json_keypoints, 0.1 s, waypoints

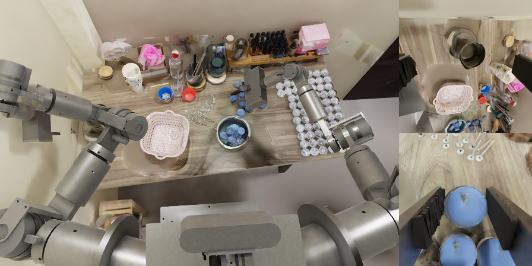R 617 -140 47, 3 67 -74, 100 -4 0, 38. L 407 509 389, 32 2 -95, 95 0 32, 96. Camera -48 44 1343, 36 -1 -93, -6 -100 -1
{"right": {"points": [613.4, -220.7, 135.9, 588.2, -138.7, 47.1, 645.8, -141.1, 47.3]}, "left": {"points": [368.9, 506.8, 503.0, 462.3, 509.1, 408.0, 352.5, 509.2, 370.7]}}

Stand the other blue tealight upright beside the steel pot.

{"right": {"points": [596.2, -210.9, 131.9, 559.2, -134.3, 43.1, 612.4, -127.3, 43.2]}}
